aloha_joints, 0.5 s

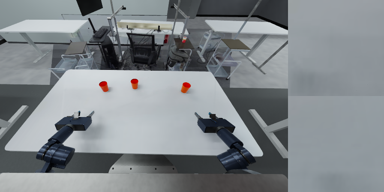R joints 75 -82 67 114 -30 -44 -143, 476 -413 66, 86 0 -50, 0 -100 0, 92. L joints -55 -93 114 -135 35 45 -20, 486 406 60, 86 1 -50, 1 -100 -1, 92. Torso joints 471. Base. Head 0 52. Camera 153 0 675, 62 0 -78, 0 -100 1
[-0.966, -1.630, 1.985, -2.348, 0.606, 0.792, -0.357, 1.00, 1.304, -1.433, 1.166, 1.986, -0.525, -0.763, -2.501, 1.00, 0.471, 0.000, 0.000, 0.000, 0.000, 0.907]

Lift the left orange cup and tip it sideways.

[-0.966, -1.630, 1.985, -2.348, 0.606, 0.791, -0.357, 1.00, 1.304, -1.433, 1.166, 1.986, -0.525, -0.763, -2.501, 0.99, 0.471, 0.025, -0.004, 0.000, 0.000, 0.905]
